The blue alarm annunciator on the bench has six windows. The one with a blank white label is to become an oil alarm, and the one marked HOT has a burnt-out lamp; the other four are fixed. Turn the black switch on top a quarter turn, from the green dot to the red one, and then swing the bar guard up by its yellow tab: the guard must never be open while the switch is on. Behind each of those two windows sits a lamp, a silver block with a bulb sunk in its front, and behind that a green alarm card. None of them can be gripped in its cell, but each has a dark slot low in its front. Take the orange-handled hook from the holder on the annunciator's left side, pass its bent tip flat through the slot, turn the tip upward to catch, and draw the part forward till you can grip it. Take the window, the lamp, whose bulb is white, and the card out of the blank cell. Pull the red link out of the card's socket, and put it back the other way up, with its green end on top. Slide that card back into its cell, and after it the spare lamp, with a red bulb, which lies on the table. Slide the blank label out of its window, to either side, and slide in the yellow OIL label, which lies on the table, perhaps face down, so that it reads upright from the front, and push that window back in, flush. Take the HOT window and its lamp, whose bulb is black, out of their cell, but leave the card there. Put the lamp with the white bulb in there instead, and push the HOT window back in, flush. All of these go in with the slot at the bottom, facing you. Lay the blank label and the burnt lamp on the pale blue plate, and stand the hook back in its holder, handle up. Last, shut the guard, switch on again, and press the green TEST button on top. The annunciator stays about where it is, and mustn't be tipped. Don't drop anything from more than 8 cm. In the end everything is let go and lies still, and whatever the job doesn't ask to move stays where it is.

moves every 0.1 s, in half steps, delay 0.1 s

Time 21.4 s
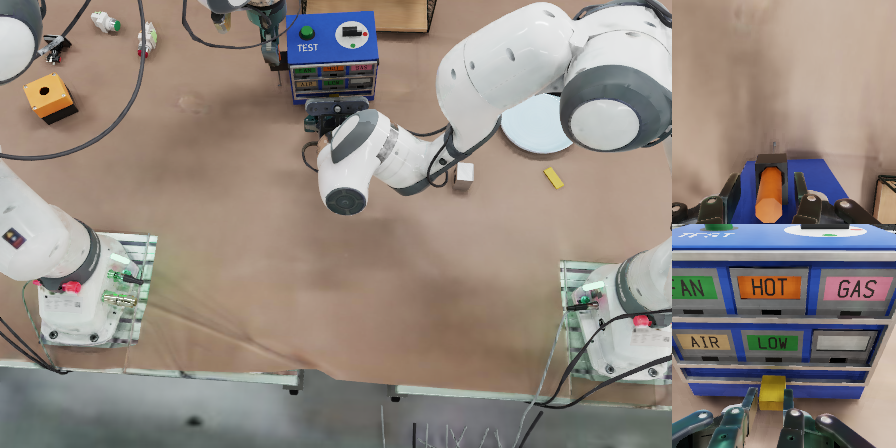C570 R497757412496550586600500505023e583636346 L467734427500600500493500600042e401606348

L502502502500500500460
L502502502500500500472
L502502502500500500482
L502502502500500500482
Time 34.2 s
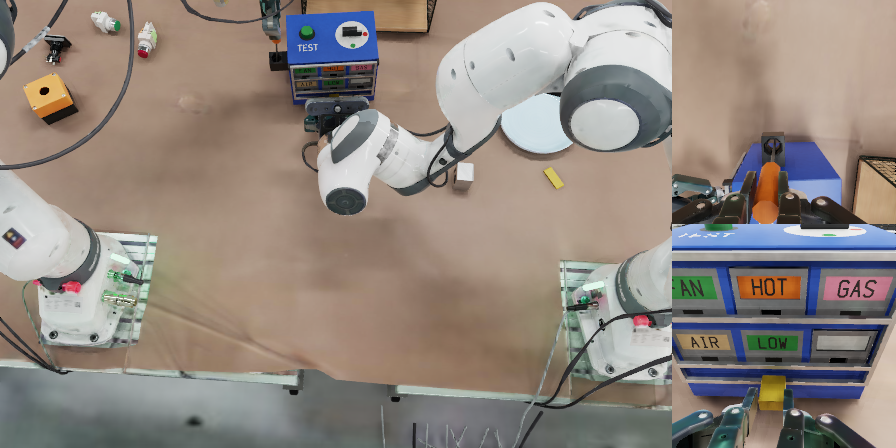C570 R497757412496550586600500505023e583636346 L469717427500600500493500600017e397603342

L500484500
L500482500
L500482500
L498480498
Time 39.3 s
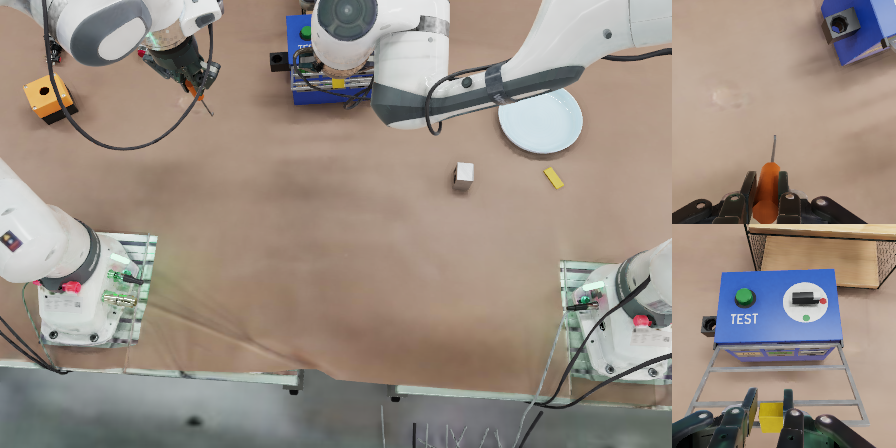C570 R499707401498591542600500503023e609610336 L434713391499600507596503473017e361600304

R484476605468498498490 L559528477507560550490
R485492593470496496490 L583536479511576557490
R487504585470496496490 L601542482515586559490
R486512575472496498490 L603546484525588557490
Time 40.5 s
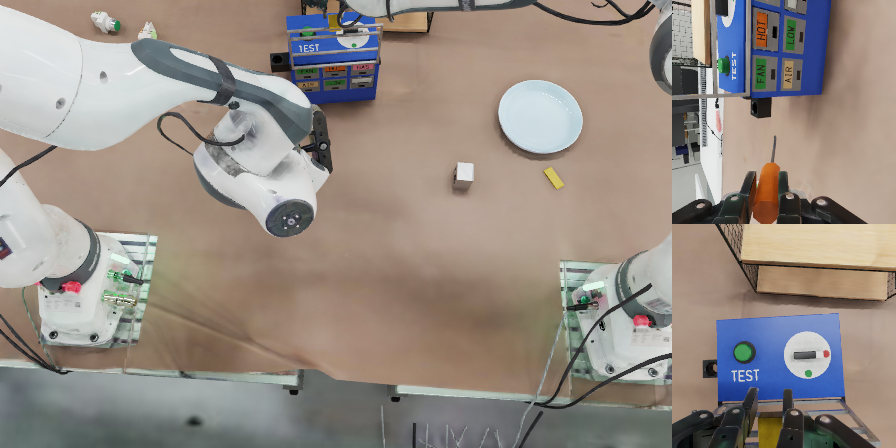C570 R497701424499598521600501502022e604623353 L466721385482549585510587452017e397600321

R494516500492494498490 L577544481560542504490
R494514500492494498521 L601556488540530504490
R494514500492494498521 L626562497524518503490
R494500500492494498521 L625560515512508501490
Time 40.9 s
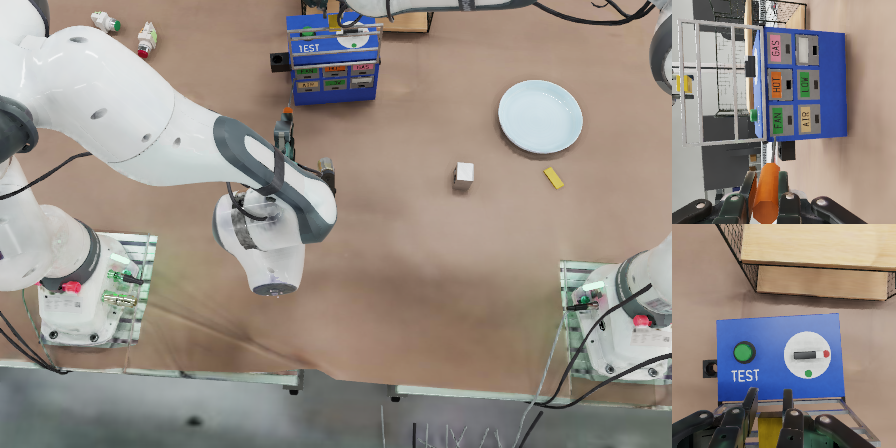C570 R498702424500598521600500501025e604623353 L478725382501521598501598479017e415608329

R488482501492492500515 L614554531506502502490
R478442497494492504500 L578538540
R474408494496494506500 L548524537504502506490
R474392473498494506500 L521508525504504508490
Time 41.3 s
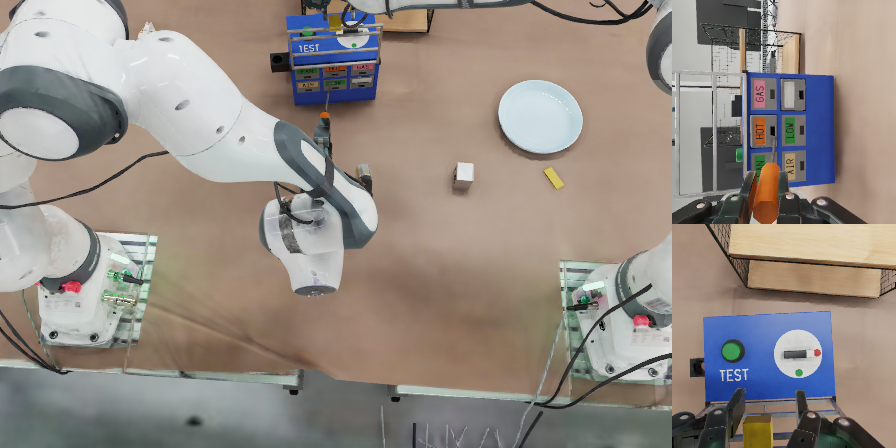C570 R500702425502598518600497502043e604623353 L494734386502519598504598481017e429619336

R475388451498494506500 L509496514505506510490
R477420417508494506530 L502492506505506510490
R482450393518494505530 L502492502505506510490
R490514390538494506529 L500492502505506510490
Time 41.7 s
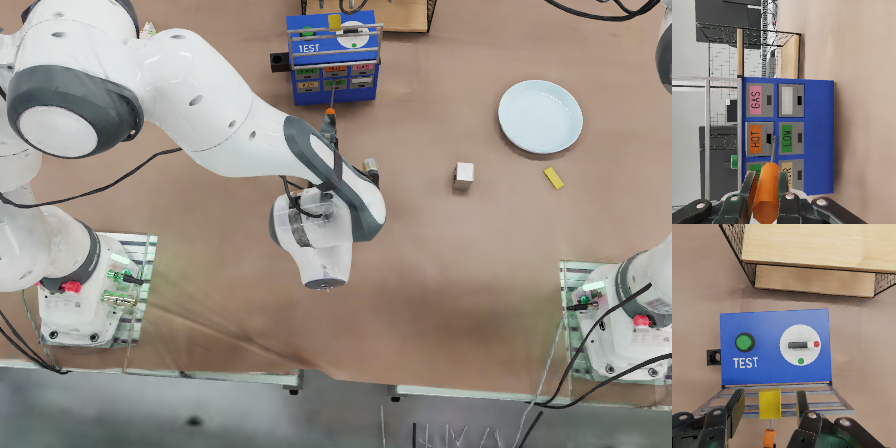C570 R499691420501598519600498503050e604620350 L496735389501519598504598481017e431621338

R496564396556496507517 L500492500505506510490
R506610432568496506505 L500492500505506510490
R512634459572496506500 L498494500505506510490
R507620486558496507500 L498494500504506508490
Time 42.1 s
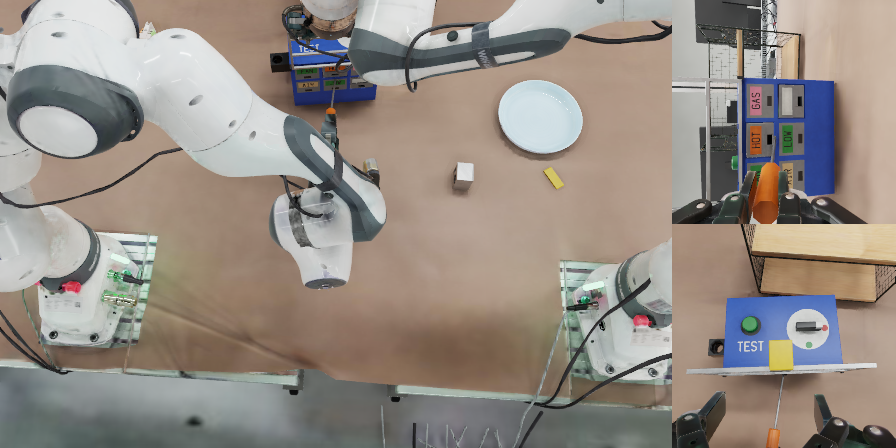C570 R497703408501590543600497502073e607613340 L496735389501519598503598481017e431621338

R496596500545494507500 L498494498504506506490
R484548505527492508500 L496496498
R470514506515492509500 L494496496
R462492500509492510500 L494496498
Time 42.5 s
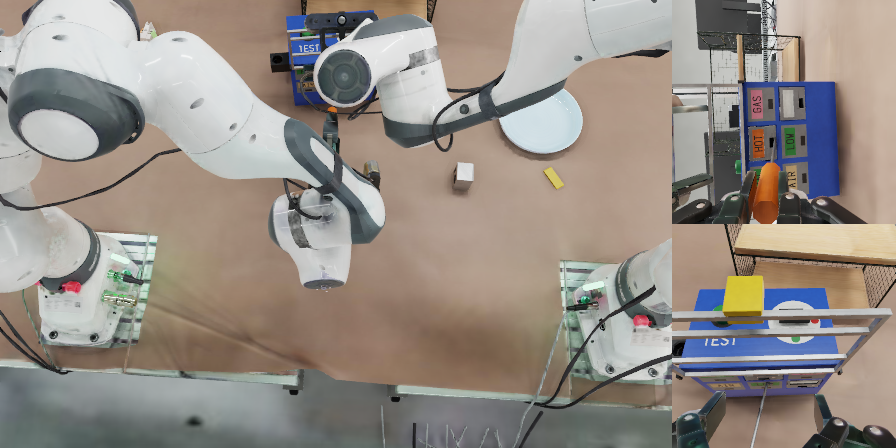C570 R502721408503578562600496502073e604613338 L497734389503517598500599483017e431621337

R460482496507494510500 L496496500
R459480492505494510500 L498494502
R459482490503494510500 L498494502
R461482490503492510500 L498494502
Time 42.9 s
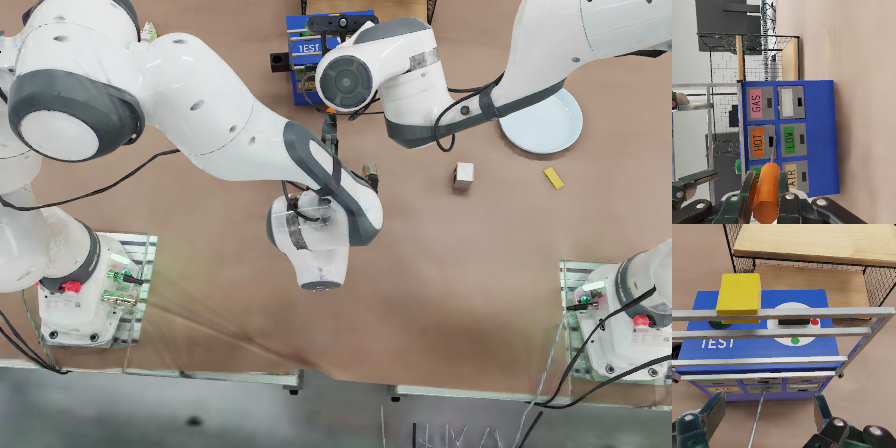C570 R503721409502577563600496501073e603614339 L496735389504517599499599483017e431621337

R461482490502492508500 L498494500
R468482494502494508500 L498496500
R478484497502496504500
R486488501
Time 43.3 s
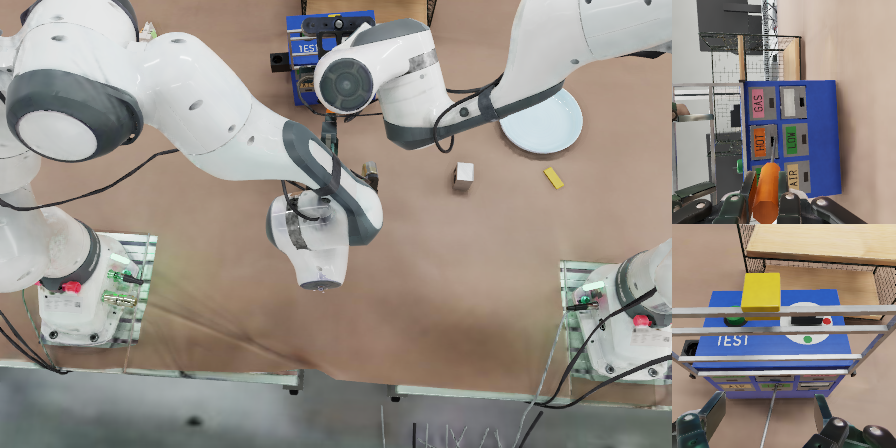C570 R499720407498577564600499504073e603614338 L496734389504516599499599484017e431621337

R494494502
hold
hold
hold
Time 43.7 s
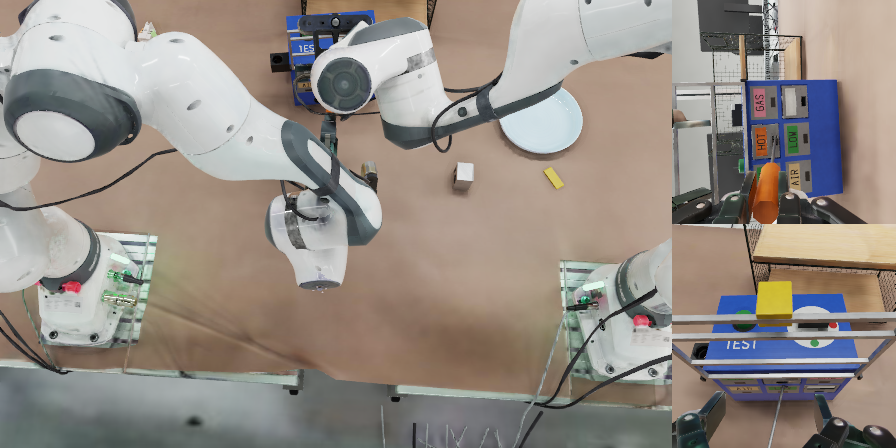C570 R497719407497577564600500505073e603614338 L496733389504516599499599484017e431620337

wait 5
L502502500498496500490
L502502502498494500490
L506500506498488500490
L508500508498484502490
L508500508498482502490
L506504508498480504490
L502508506498484506490
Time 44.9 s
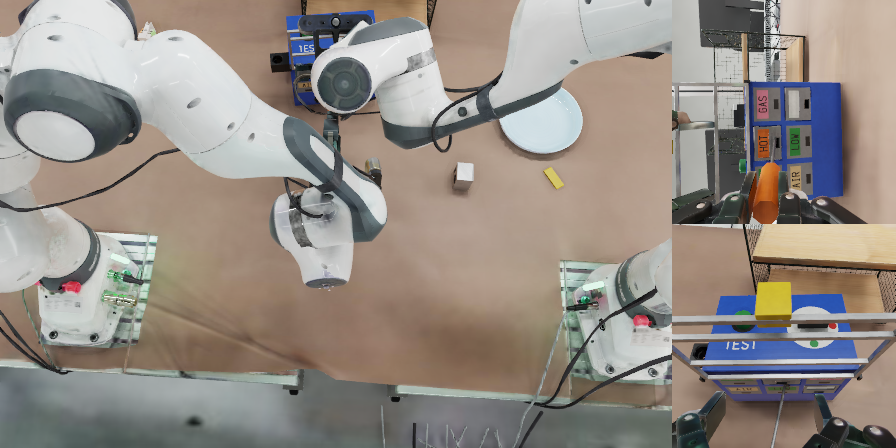C570 R497719408497577564600500505073e603614338 L497732389502517599502598483017e431620337

L500512504500486508490
L498514502501488510490
L496516502501488510490
L496516502501490510490
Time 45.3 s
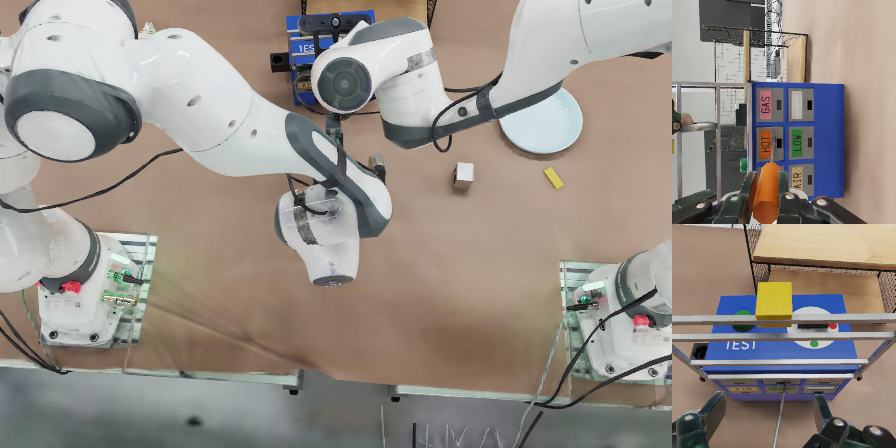C570 R497719408497577564600500505073e603614338 L498732390499518598503598482017e431621337

L500514502500492508490
L498510502500494506490
L500506500
hold
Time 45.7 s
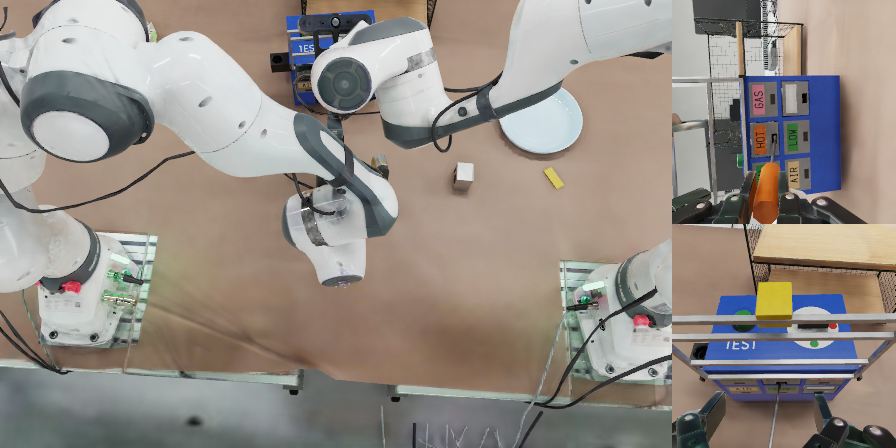C570 R497719408497577564600500505073e603614338 L497734390495517598500599483017e433623338

L502498496
L500498496
L500498494
L500498494
L500498496
L500498496
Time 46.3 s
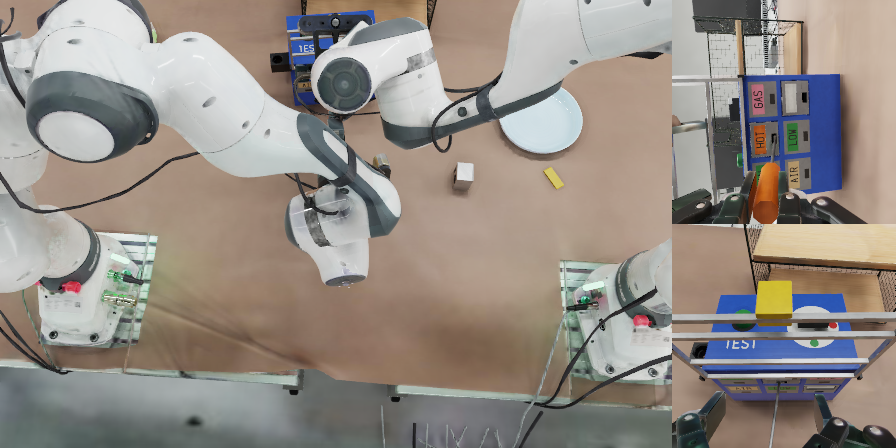C570 R497719407497577564600500505073e603614338 L497734390494517598500599483017e434624338

hold
hold
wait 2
L498496502
L496494506
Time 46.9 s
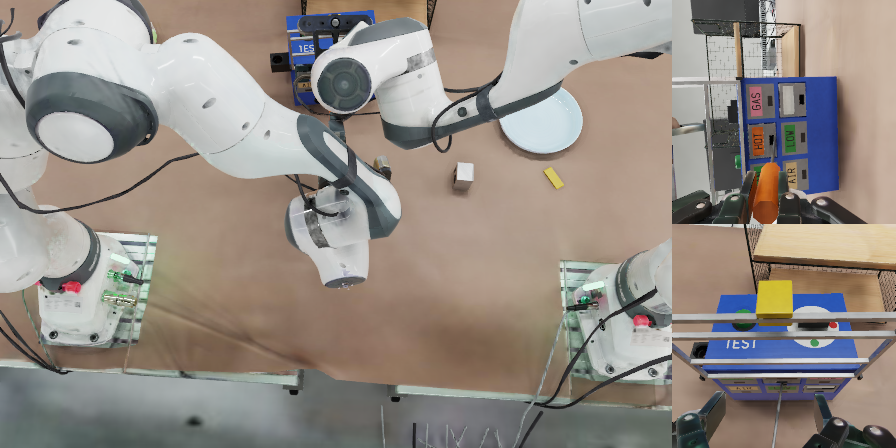C570 R497719407497577564600500505073e603614338 L498734390495518598500598482017e434624338

L495492510
L495492514
L495494516
L495494520
L495496524
L495496524
L495496524
L495496524
L495496524
L500500500
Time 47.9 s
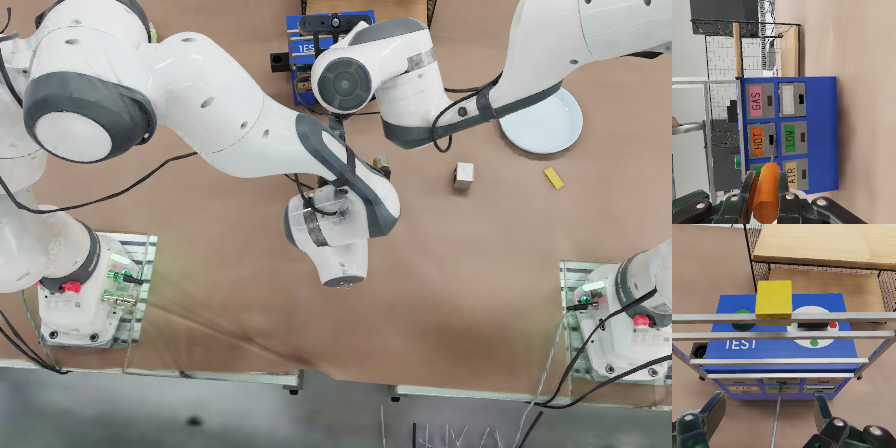C570 R497719407497577564600500505073e603614338 L498734390495518598500598482017e434624338

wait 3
L500498500
hold
L498496498
L498496498
L498496498
L498494498
L498494498
L498494498
L498494498
L498494498
L498496498
L498496498
hold
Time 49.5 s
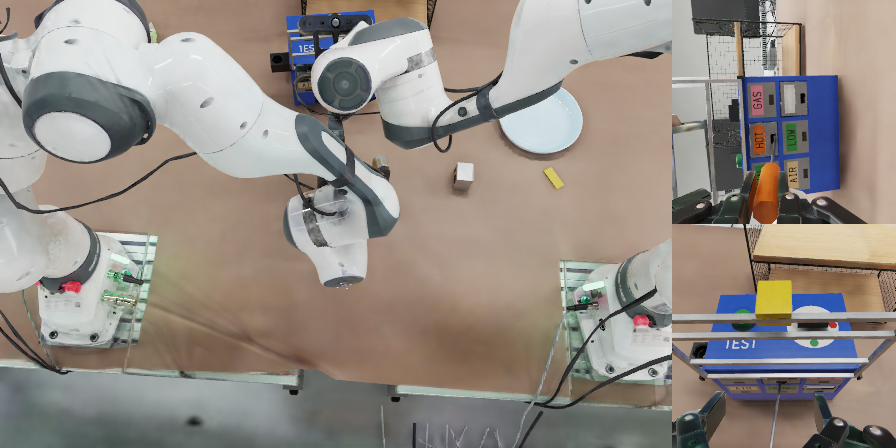C570 R497719407497577564600500505073e603614338 L497734390495518598500598482017e434623338

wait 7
L500500502
hold
L500502506
L500502508
L501502510
L499504514
L499504518
L499504522
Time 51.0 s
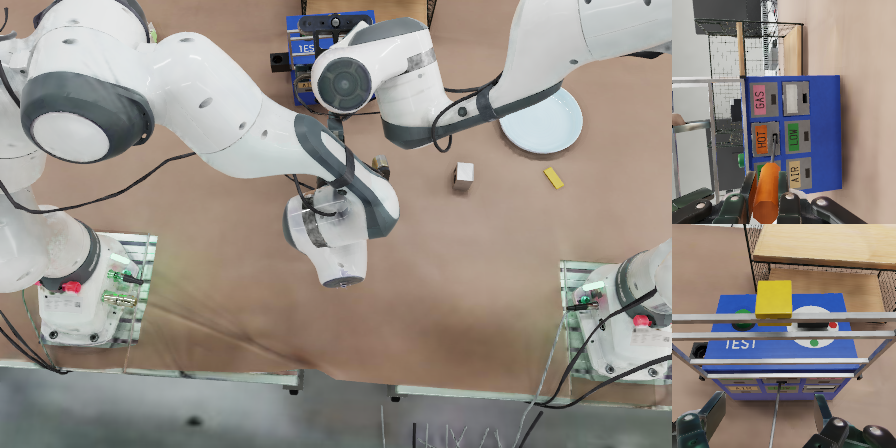C570 R497719407497577564600500505073e603614338 L497733390495517598500599483017e433623338

L499504520
L501504518
L503506516
L505506514
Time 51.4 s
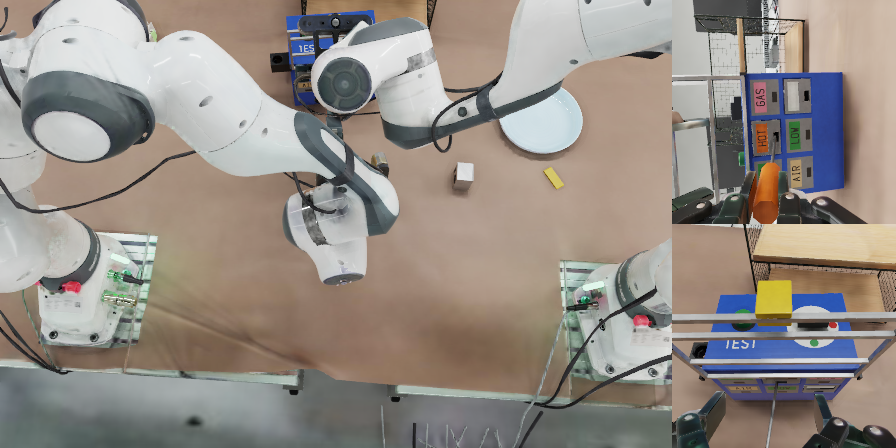C570 R497719407497577564600500505073e603614338 L497733391494517598500599483017e433623338

L505506514
L505506514
L505506514
L505504514
L505504512
L506504508
L506502504
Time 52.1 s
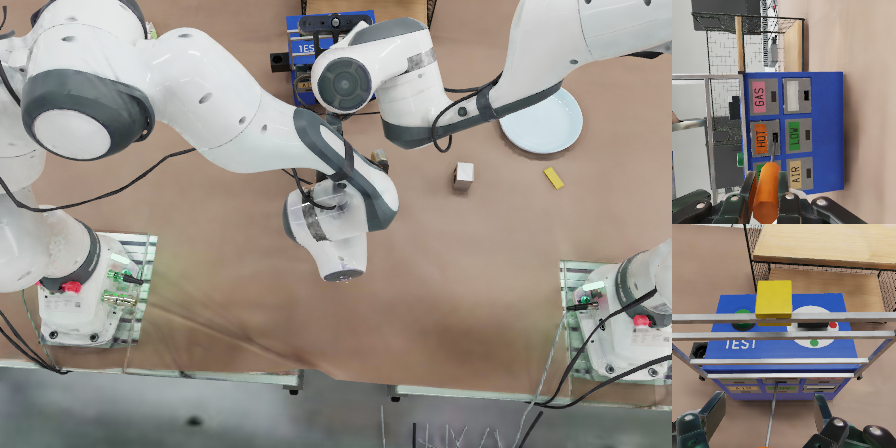C570 R497719407497577564600500505073e603614338 L496733393494518598500598482017e433623338

L506502500
L506502496
L504502496
L504502496
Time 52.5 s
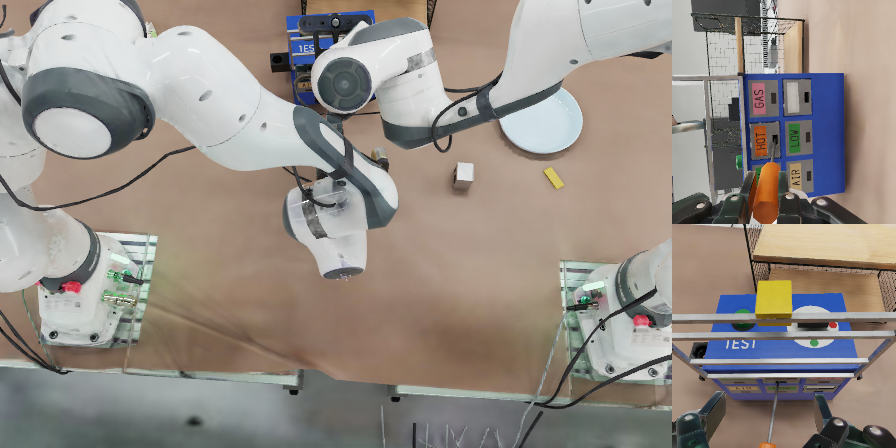C570 R497719407497577564600500505073e603614338 L497734393494518598500598482017e433623339

L502502496
L502500496
L502500496
L502500496
L502500496
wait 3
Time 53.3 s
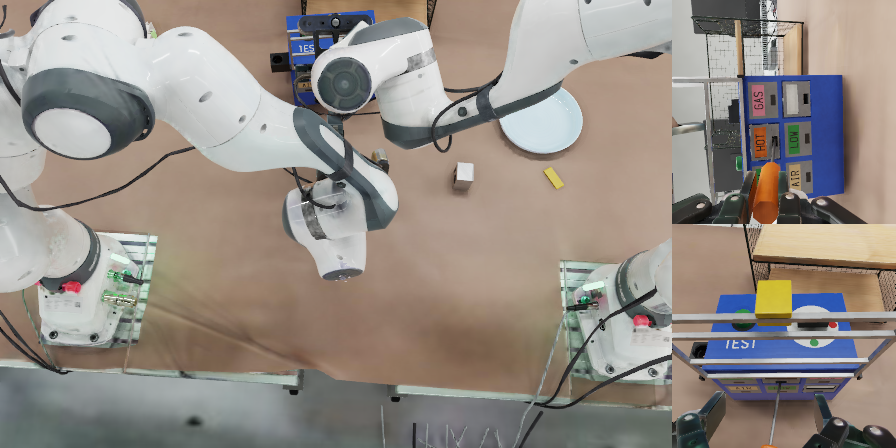C570 R497719407497577564600500505073e603614338 L497734393495518598500598482017e433623339

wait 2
L498500500502496492490
L498502500501494482490
L500502500501492456490
R502502502 L500504500502488434490
R502516506 L500506500503486410490
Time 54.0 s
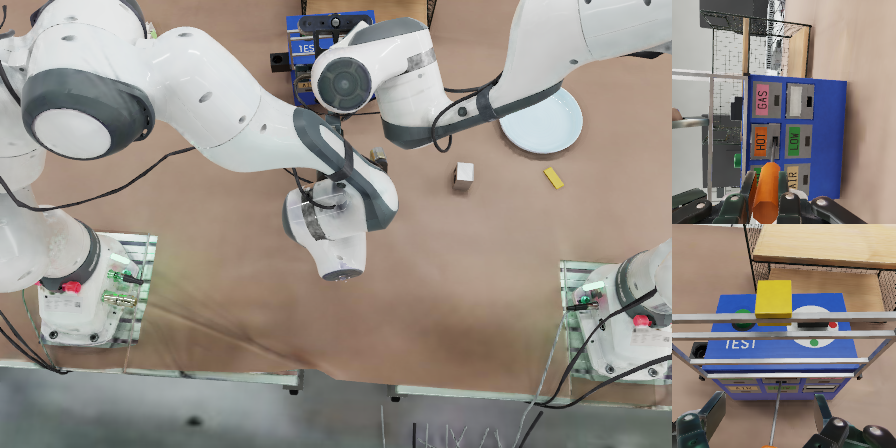C570 R497719407497577564600500505073e603614338 L497734393495518598513598483017e433623339

R505532510 L500508500504484394490
R505556518500496500500 L500508500503484386490
R504578526502494502500 L500508502503482382490
R498582532502494504500 L500508502503484388490
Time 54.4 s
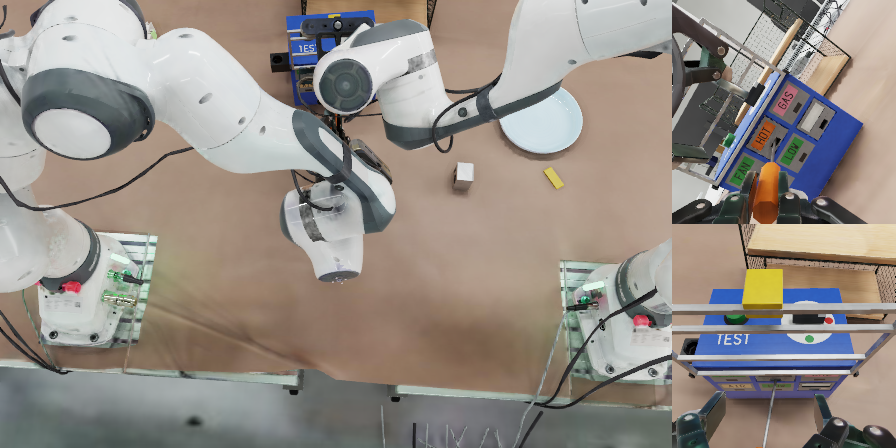C570 R499723408498577563600498505073e602614339 L497734392496518598562578488017e433623339

R494582534502494504500 L500506502502484394490
R488564531502494504500 L502506496501488418490
R482546531504496506500 L503504490502492438490
R476526527504496506500 L503504484502496462490
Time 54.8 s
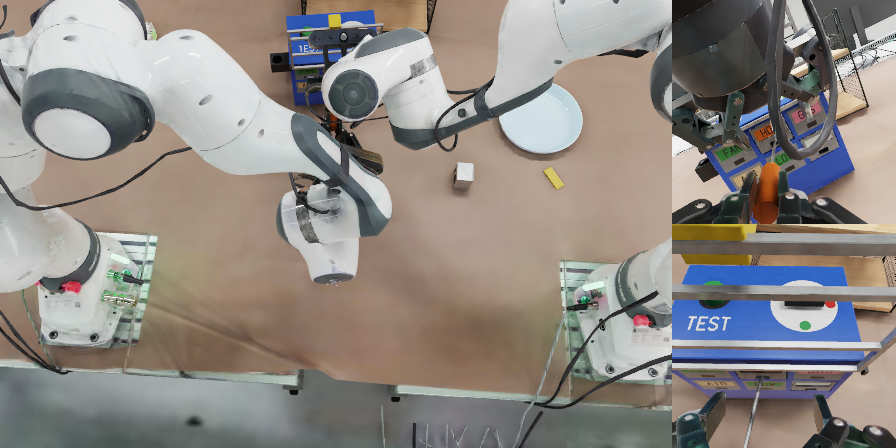C570 R502734411498578563600497506073e600618343 L497735392498518598593538495017e433623339

R473514526504496506500 L505502478501498480490
R473508522504496506500 L503502480501498490490
R473504518504496506500 L501500484502498494490
R475504515504496506500 L497500490
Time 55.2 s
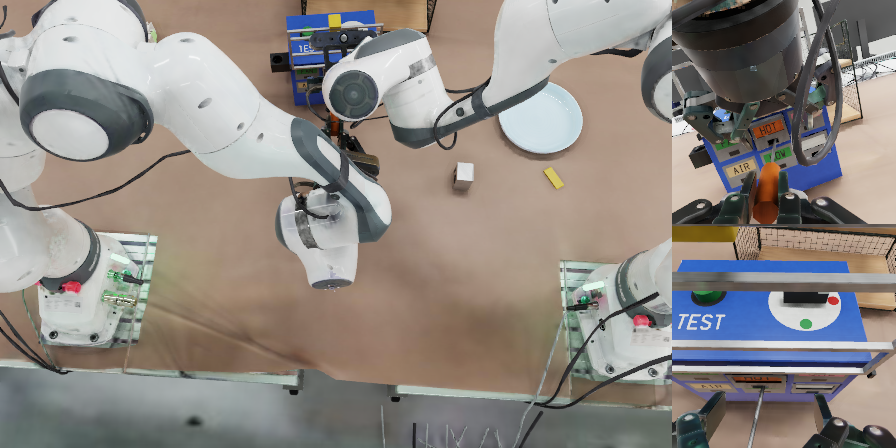C570 R502736413498578563600498506073e599620345 L498736389500519598596527495017e433623338

R477504515504496506500 L496500494
R477504515504496506500 L494500496
R481506513504498504500 L494500496
R486506509 L494502496
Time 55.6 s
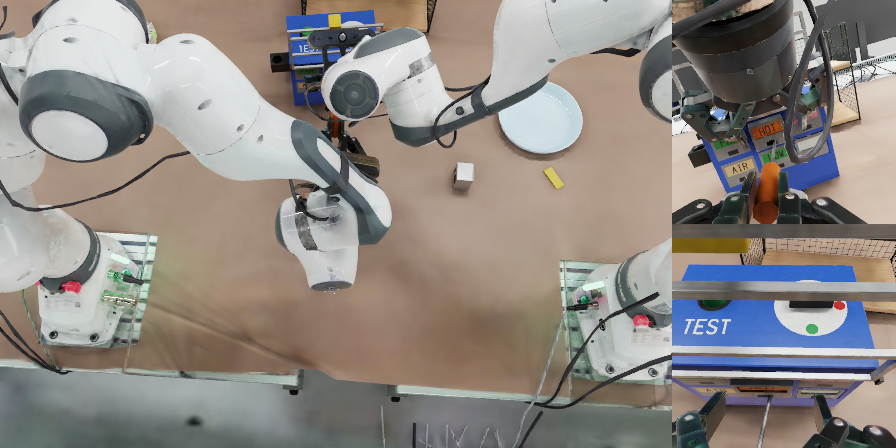C570 R500736414496577564600499508073e599620345 L498735388500518598597526495017e433623338

R490504505 L494504498
R494500500 L494504498
R498496498 L496502500
R500496498
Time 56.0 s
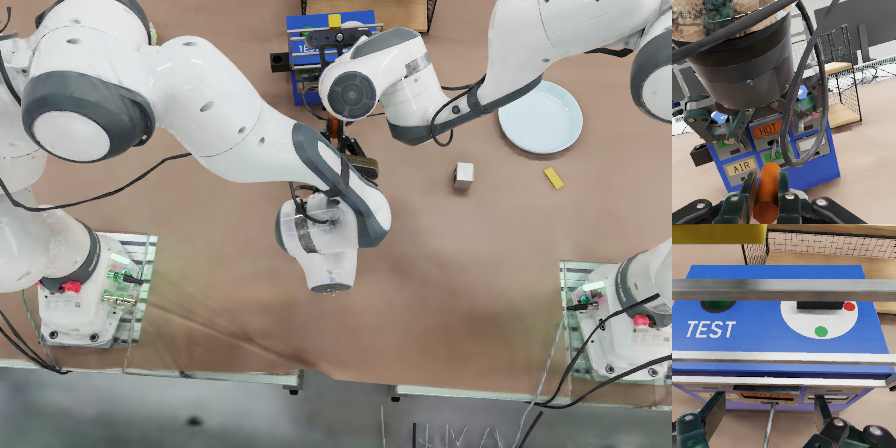C570 R498737415495577564600500508073e598622347 L498735388500517599597525496017e434623338

R502496498
R504496498
R506496500
R506496500
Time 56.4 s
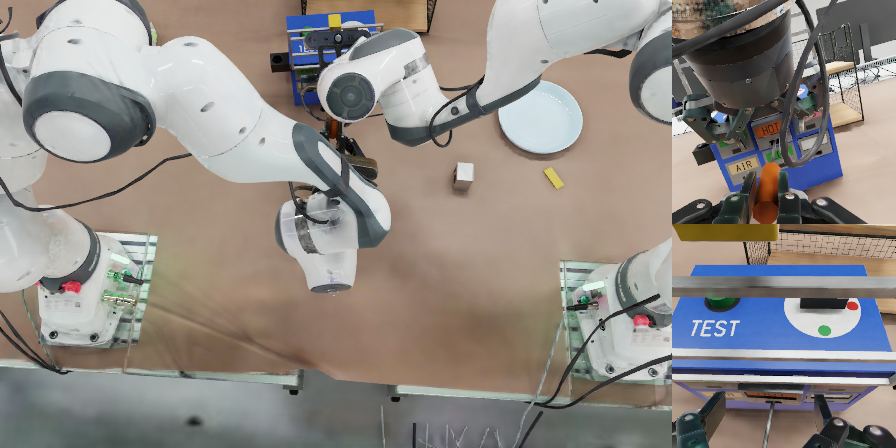C570 R498737415495577564600500508073e598622346 L497736388499517599597525496017e434624338

R506496500
R506496500
R506496500
R506496500500500500462
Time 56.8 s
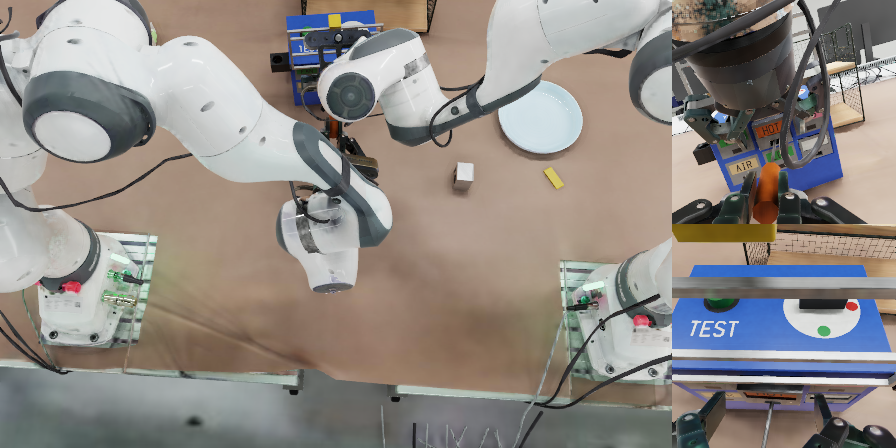C570 R498737415495577564600500508073e598622346 L497735388499517598597525497017e434624338

R506496498500500500462
R504496498500500500463
R504496498500500500478
R506496500500500500486
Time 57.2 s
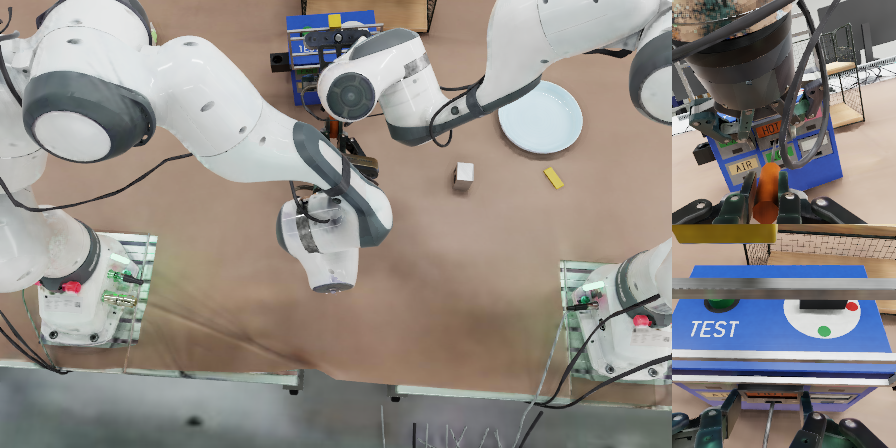C570 R498737415495577564600500508050e598622346 L498735388499517598597525497017e434624338

R506496500500500500486
R506496498500500500486
R506496498
R504496498
R504496498
R504496498
R504498500
R504498500
R504498502 L498502502501502510490
R504498502 L496500502499502518490
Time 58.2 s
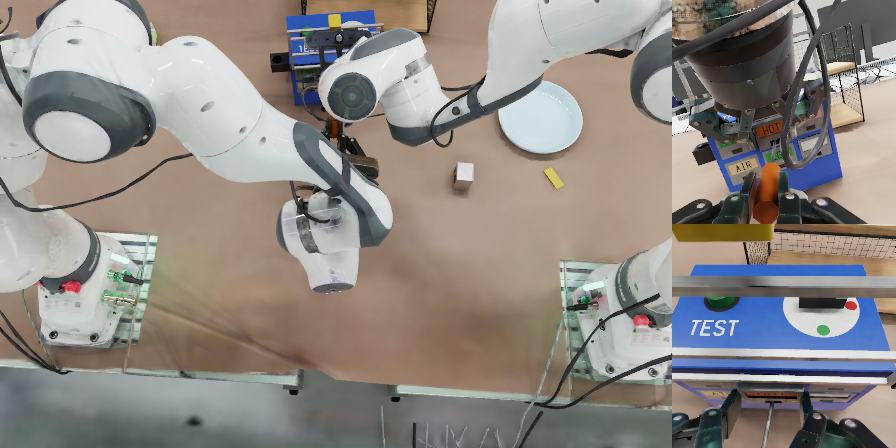C570 R498737415495577564600500508050e598622346 L498735388499517598597525497017e434624338

R504498502 L494500502498506542490
R504498502 L492498504498508562490
R504498502 L492496504497512586490
R504498502 L492492504496514602490
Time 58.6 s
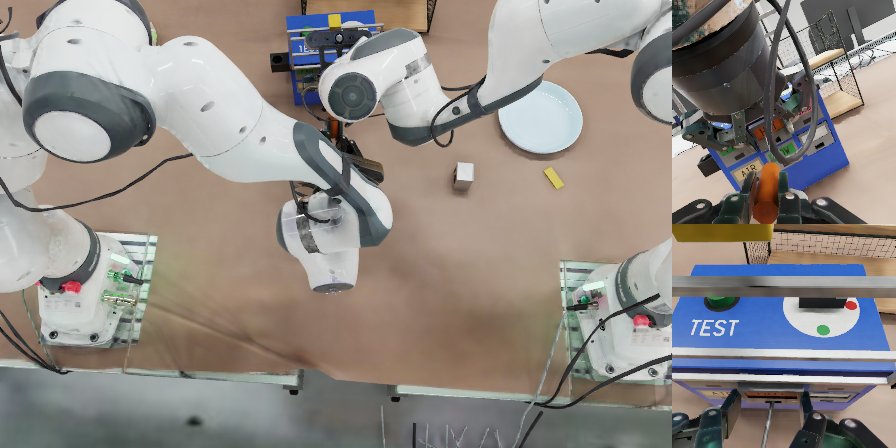C570 R498737415494577564600500508050e598621346 L497735388498517598588547493017e434624338

R504498502 L492490504494514611490
R504498502 L490490505495514615490
R504498502 L488490503494514611490
R504498502 L488490503494514607490
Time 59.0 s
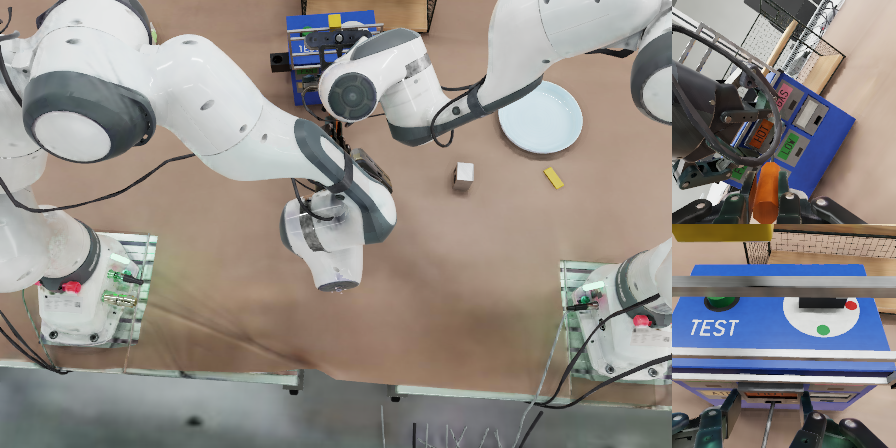C570 R498737415494577564600500508050e598621346 L497735388496518598547587486017e434624338

R504498502 L486492501497510584490
R504498502 L486494501498506564490
R504498502 L486496497498502536490
R504498502 L488498495499500520490
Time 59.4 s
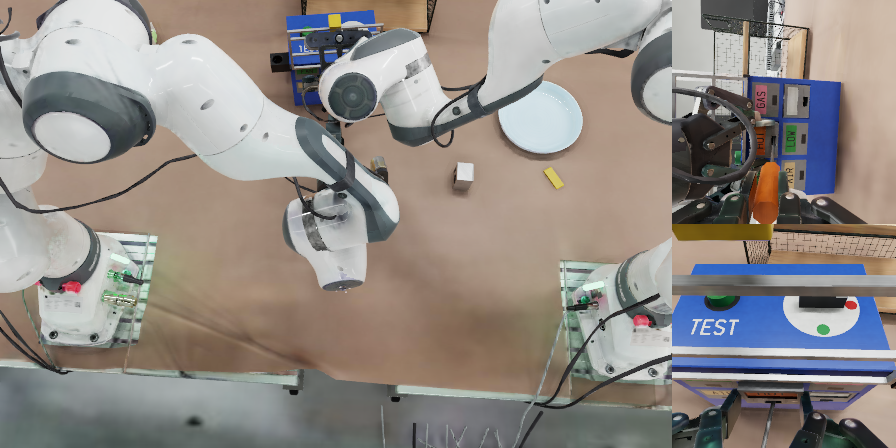C570 R498737414494577564600500508050e598621346 L498734388495517598506598483017e434624338

R504498504 L489498487500498508490
R504498504 L493498478
R504498504 L494498470
R504498506 L500498466
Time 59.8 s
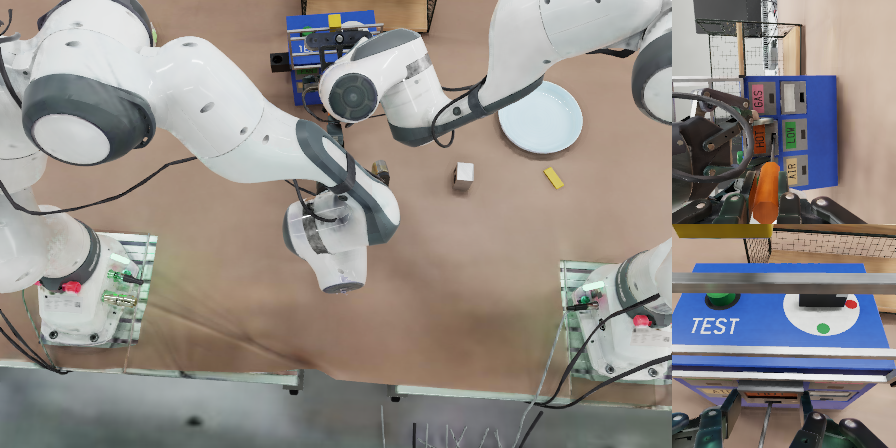C570 R498737414494577564600500509050e598621346 L497734387495517598500599483017e434624337

R504498506 L500498470
R504498506 L501496478
R504498506 L499494490
R504498506 L498494500
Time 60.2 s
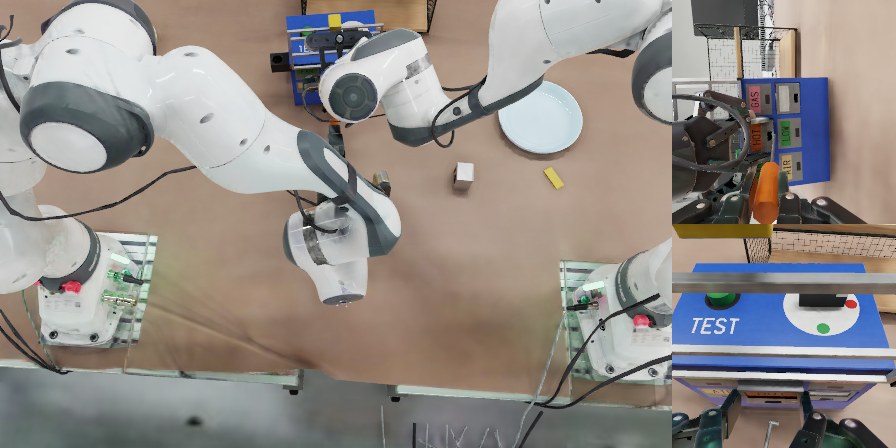C570 R498737414494577564600500509050e598621346 L498734382495518598500598482017e435624335

R504498506 L496494502
R504498506 L496494504
R504498506 L494494504
R504498506 L494494504
R504498506 L496496502
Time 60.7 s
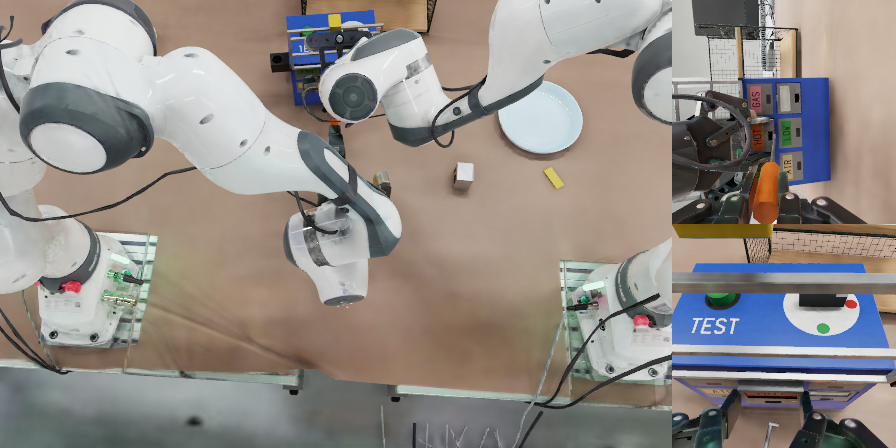C570 R498737414494577564600500509050e598621346 L498734382495518598500598482017e435624335

R504498506
R504498506
R504498506
R504498506
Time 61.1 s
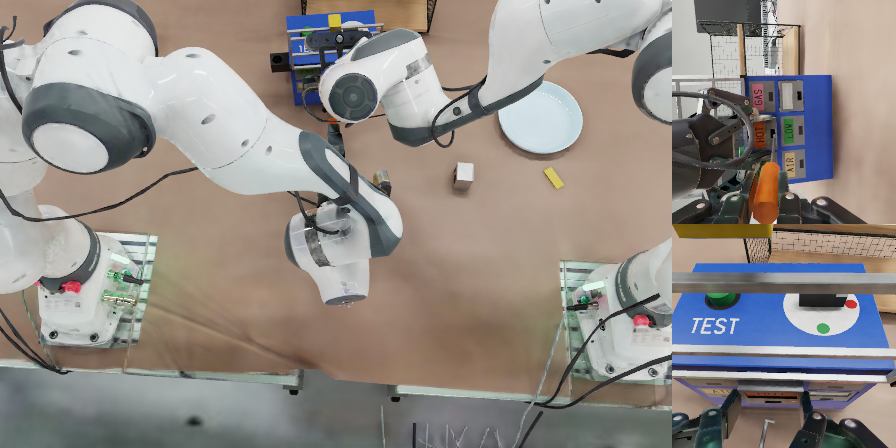C570 R498737414494577564600500509050e598621346 L497733382494517598500599483017e435624335

R504498506
R502498506
R504498504 L500500496
R504498504 L500500494
R504498498 L499498488
R504498492 L499498484
R505498490 L499498482500498500490
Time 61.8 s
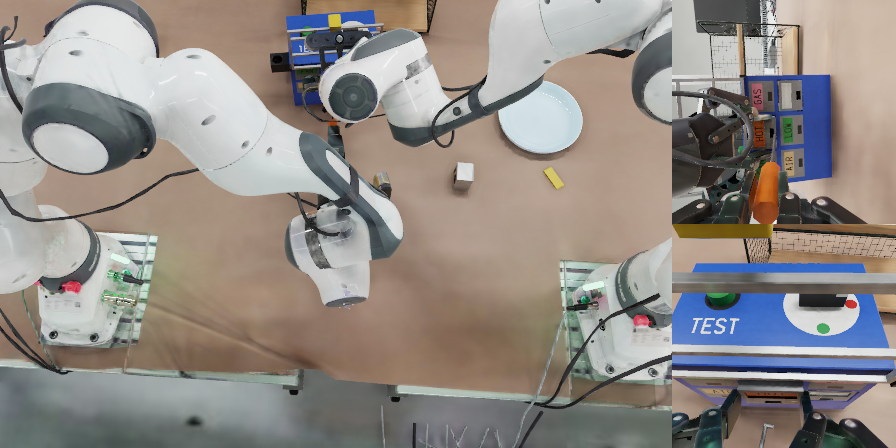C570 R498737414494577564600500509050e598621346 L497733381493517598500599483017e435624335

R505498484 L499498480
R505498478 L499500480
R505498478 L501500482
R507498478 L501500484
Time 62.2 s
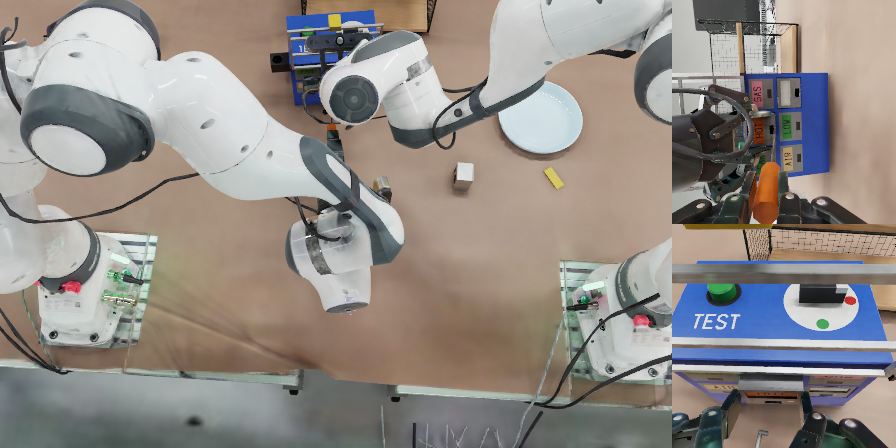C570 R498737413494577564600501509050e598621345 L497733378492518598500598482017e435624334

R505498478 L501500486
R505500478 L501500490500498500490
R505500480 L502500494
R505502480 L502500496
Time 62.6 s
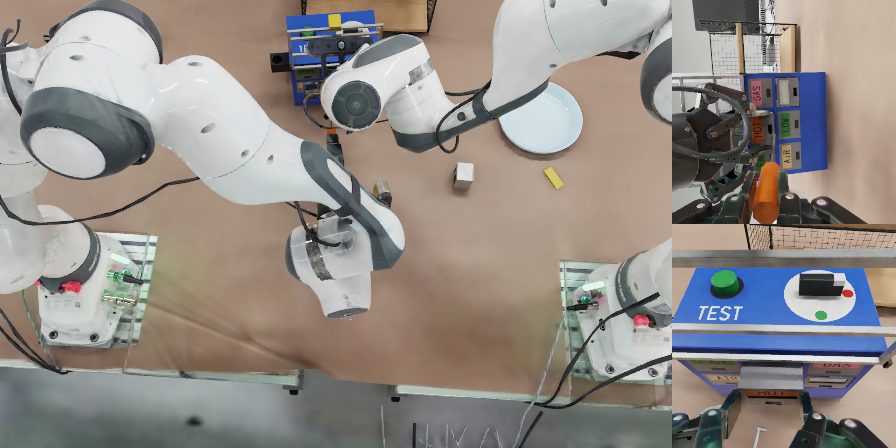C570 R499736410493577564600501509050e599619344 L497733377492518598500598482017e436624333

R503502486
R499504490
R492506492
R488508493
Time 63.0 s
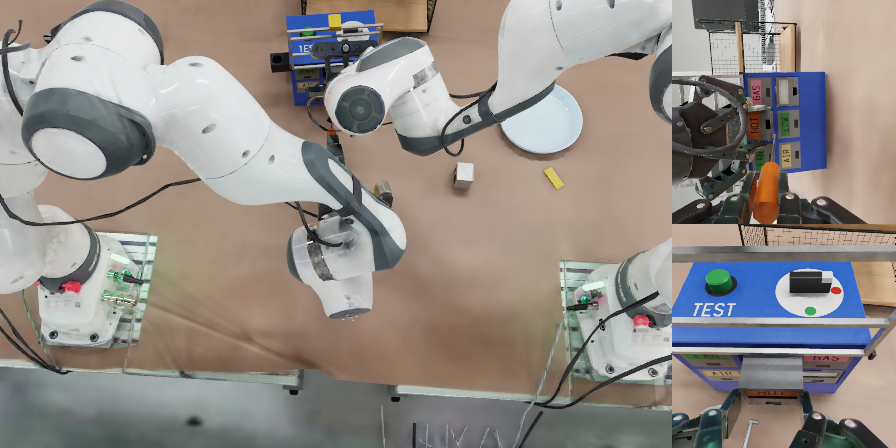C570 R501736408494576564600500508050e600618343 L497733376491518598500598482017e436625333

R486510495
R486510495
R500500500 L500500500
R500500500
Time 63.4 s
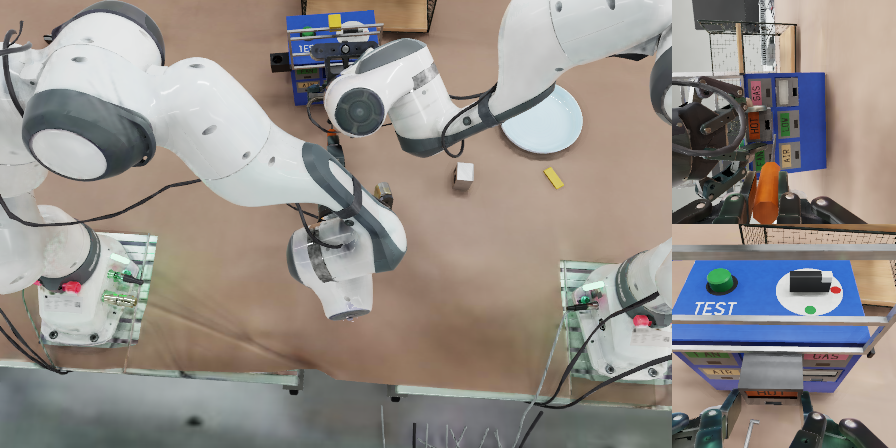C570 R501735408495576564600500508050e600618342 L497733376492518598500598482017e436625333

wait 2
L490498497
R500500500 L482498493
R506504492 L459494486
R511506483 L439490482
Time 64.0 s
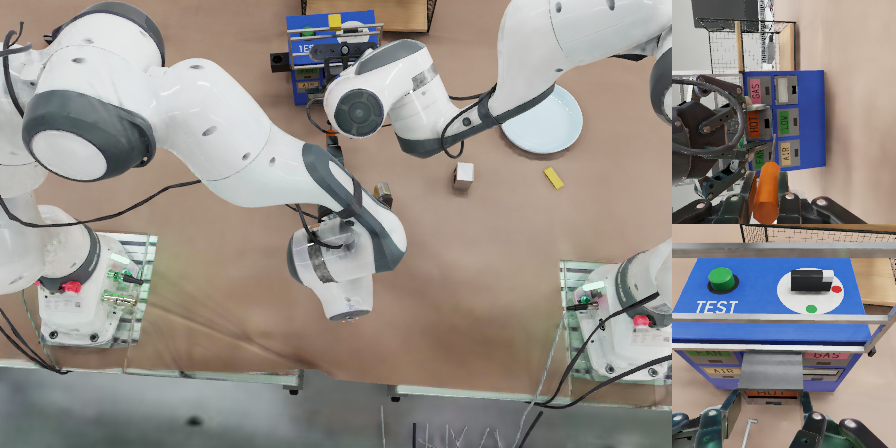C570 R501735407495576565600500508050e600618342 L496733375491518598499598482017e436625333

R543512475 L429486480
R574516472 L425478480502506496490
R619514483 L443472487502506494490
R654512499 L458470494502506492490
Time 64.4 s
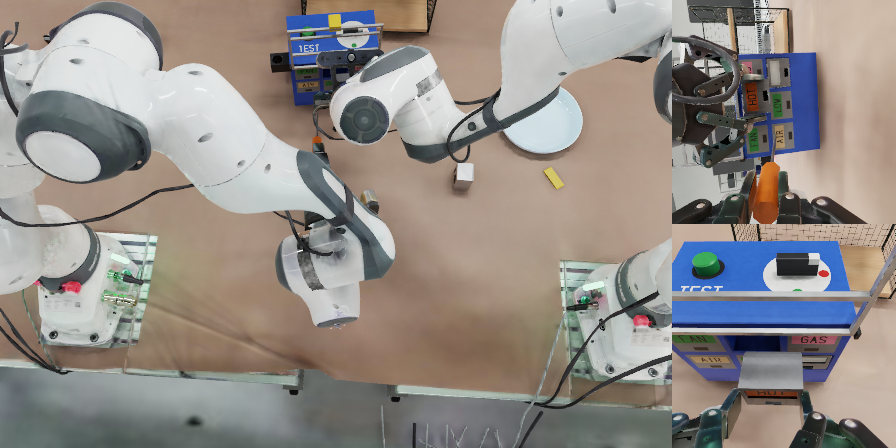C570 R506739405496577564600499507050e601616341 L489735373489518598497598482017e435624332

R680510522 L472472498502504492490
R690510535 L480476501500504492490
R685512547 L484482501500504492490
R676516556 L484484499500504492490
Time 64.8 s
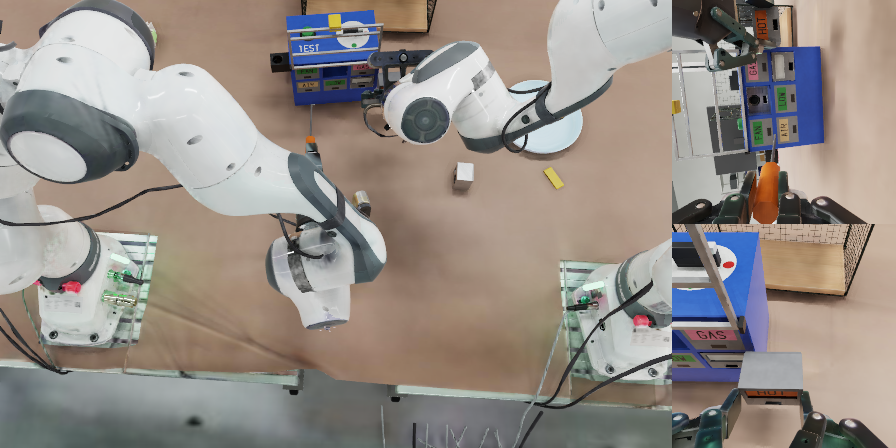C570 R530742410497576565600499506050e610610338 L487733372490517598497599483017e433621331

R660526567 L486486499498504494490
R647536576 L490490501
R621552587 L494496502
R600568594496496502490 L498500504
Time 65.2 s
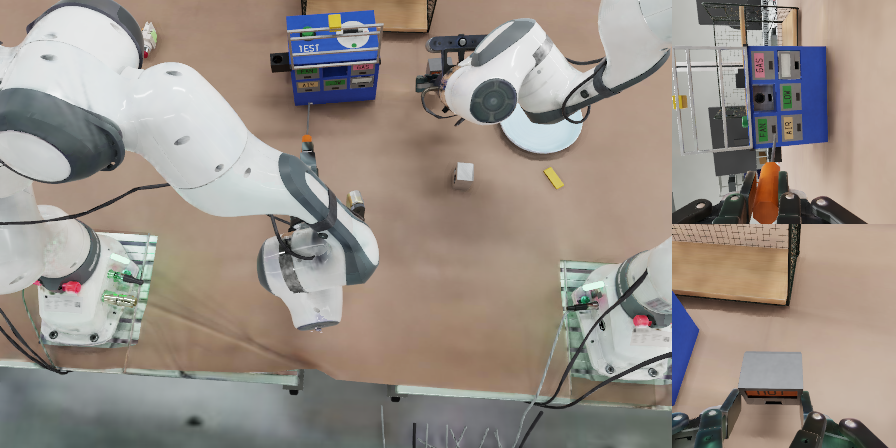C570 R557746422497575566600499506050e619608340 L485731372492517598500599483017e431619330

R561580589494496502490 L500504504
R527588583492496504490 L504506500
R494576562492496504490 L504508498
R478560541494494504490 L506506498
